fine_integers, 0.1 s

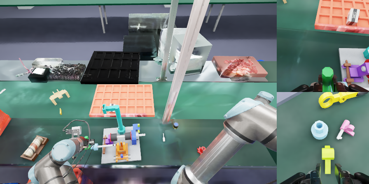R 485 -666 17, -25 17 -95, 57 82 0, 32. L 302 336 137, 50 7 -86, 16 -99 1, 20. Camera -59 10 974, 68 4 -73, 5 -100 0
48464,-66587,1684,-8422,-27186,-1328,3204,30230,33611,13710,-29950,-2426,-8190,2017

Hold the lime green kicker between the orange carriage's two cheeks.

48363,-66498,1350,-8411,-27202,-1337,3171,30229,33607,13716,-29954,-2425,-8192,1
